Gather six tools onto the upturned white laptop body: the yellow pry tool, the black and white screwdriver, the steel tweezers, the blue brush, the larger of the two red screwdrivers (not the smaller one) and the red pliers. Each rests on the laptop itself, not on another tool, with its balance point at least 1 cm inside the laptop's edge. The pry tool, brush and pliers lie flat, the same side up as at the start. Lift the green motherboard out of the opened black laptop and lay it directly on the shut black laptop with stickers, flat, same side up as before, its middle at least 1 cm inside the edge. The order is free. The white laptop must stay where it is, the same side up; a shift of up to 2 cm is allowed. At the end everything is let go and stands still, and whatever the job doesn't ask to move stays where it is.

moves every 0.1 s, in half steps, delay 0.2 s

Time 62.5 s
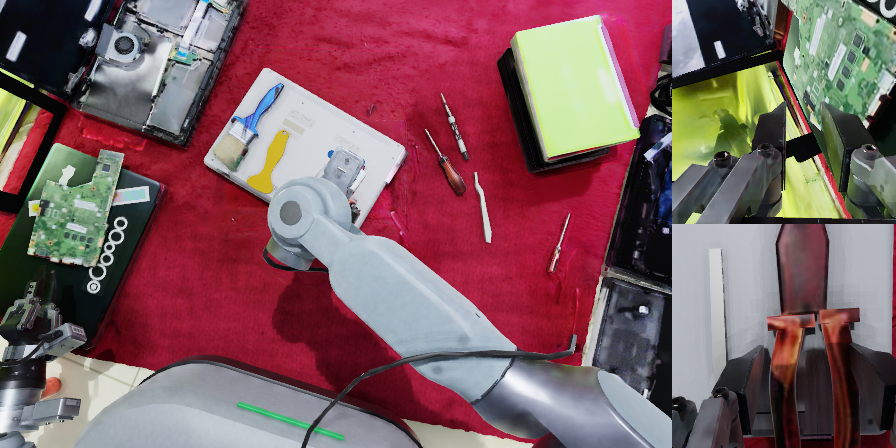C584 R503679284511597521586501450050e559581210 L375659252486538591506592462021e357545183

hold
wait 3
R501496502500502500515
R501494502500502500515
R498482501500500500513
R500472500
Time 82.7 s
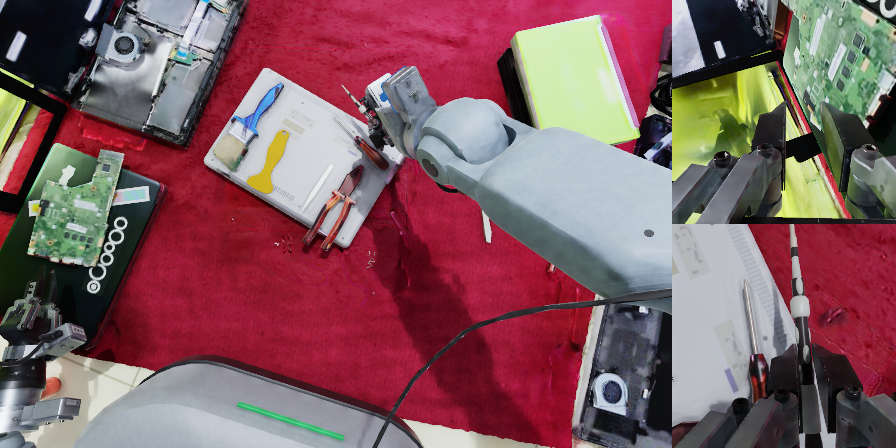C584 R514667323474586543578493562010e581547235 L375659252486538591506592462021e357545183

R441508496499494498490
R443514496499494498490
R449516496500494500490
R470514496
R484518501e482520497
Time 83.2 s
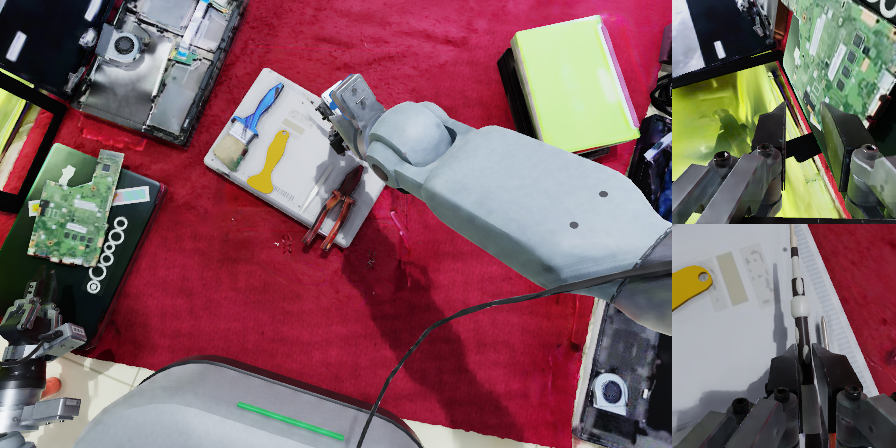C584 R500669321471586541574493566010e574550238 L375659252486538591506592462021e357545183

R488524501
R489524499
R492516502
R495512506
R497510503
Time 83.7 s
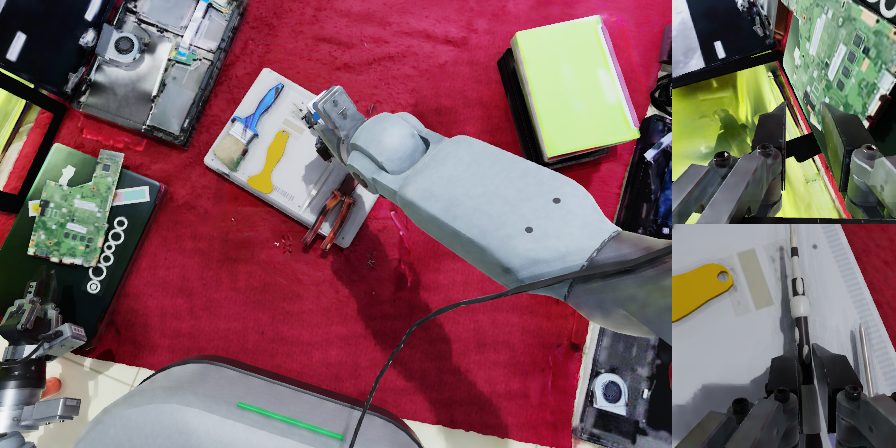C584 R494675320471587541574493567010e568555238 L375659252486538591506592462021e357545183

R501512502
R502514501
R502514501
R501510502
R501504504
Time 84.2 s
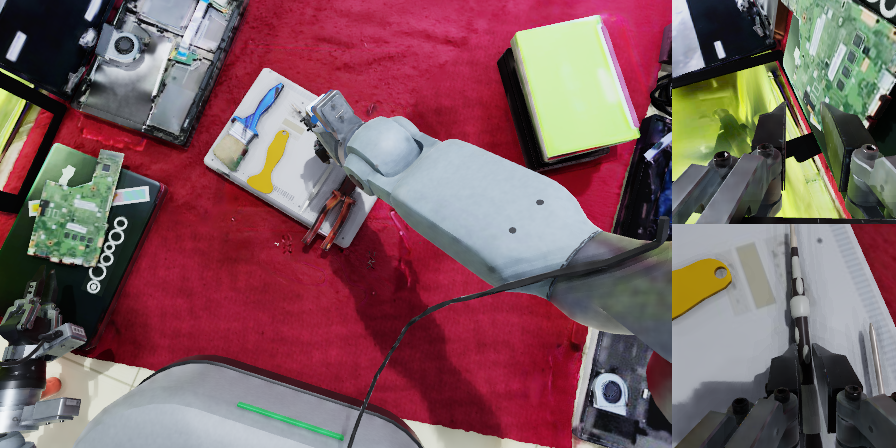C584 R494678320471587541574493567010e566556238 L375659252486538591506592462021e357545183

hold
hold
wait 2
R501496502502500499515
R501494502500500500515
R500486500500500500512
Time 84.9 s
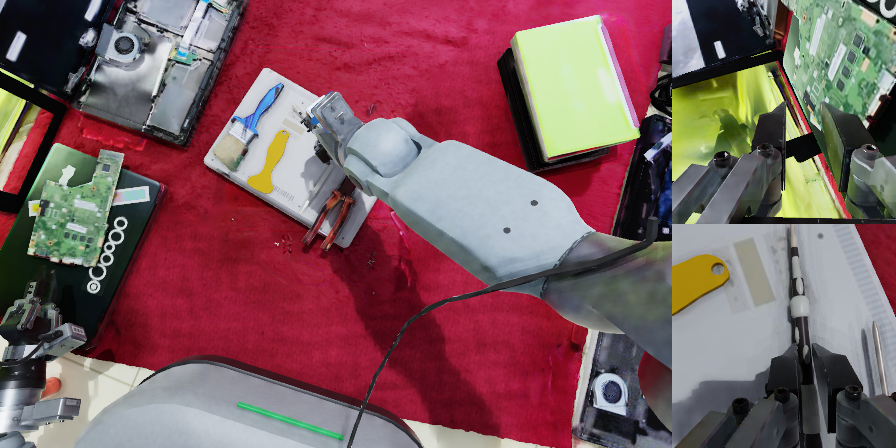C584 R494679320471586541574493567011e565557238 L375659252486538591506592462021e357545183

R503480503
R502458501
R502436499
R508418491
R508410479
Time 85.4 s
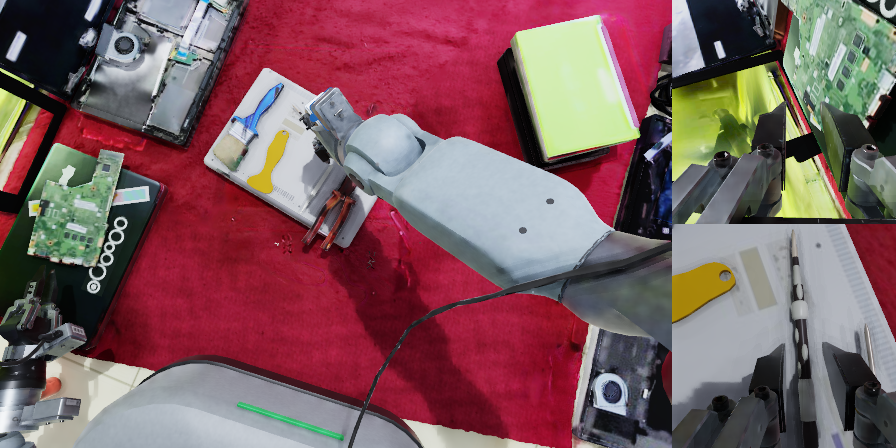C584 R495672320472587541574492567024e571553237 L375659252486538591506592462021e357545183

R517412464
R520414455
R510448470
R495480491
R493496498
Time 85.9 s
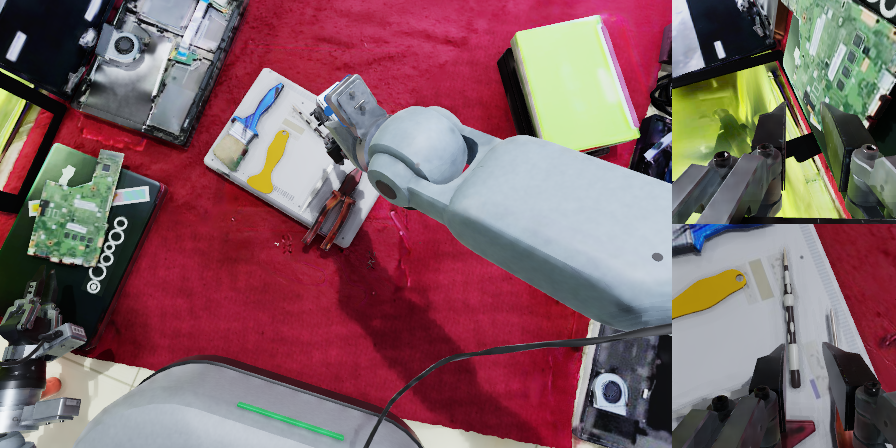C584 R500653312472587541574492567024e584544234 L375659252486538591506592462021e357545183

hold
hold
hold
hold
hold
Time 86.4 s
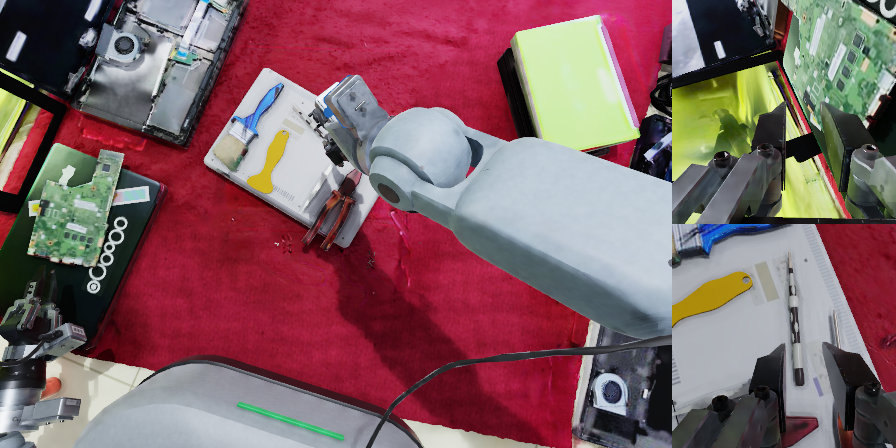C584 R500653312471586541574493567024e585544233 L375659252486538591506592462021e357545183

hold
hold
hold
hold
hold
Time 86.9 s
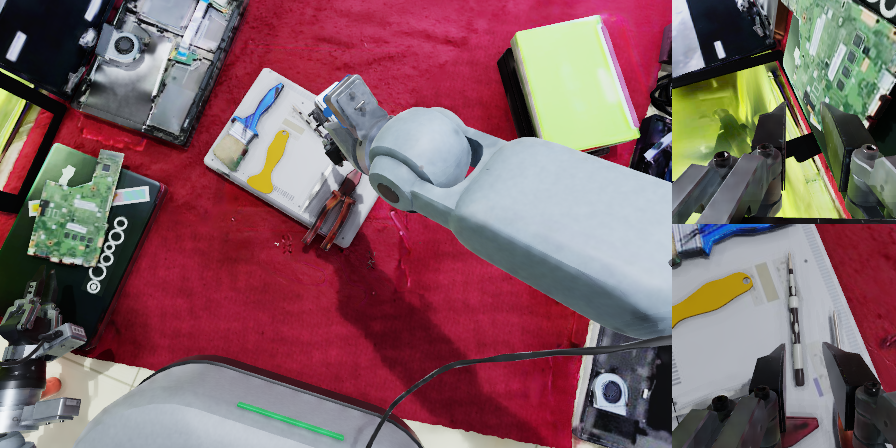C584 R499652312471586541574493567024e585544233 L375659252486538591506592462021e357545183

hold
hold
hold
hold
hold
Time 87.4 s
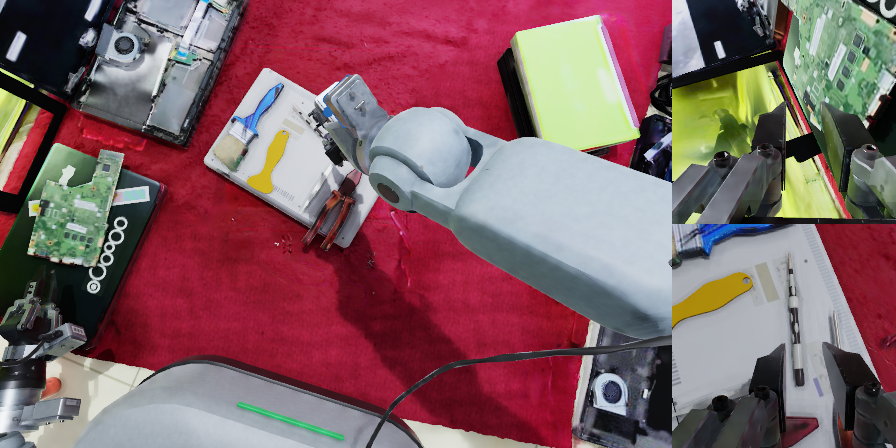C584 R499652312471586541574493567024e585544233 L375659252486538591506592462021e357545183

done
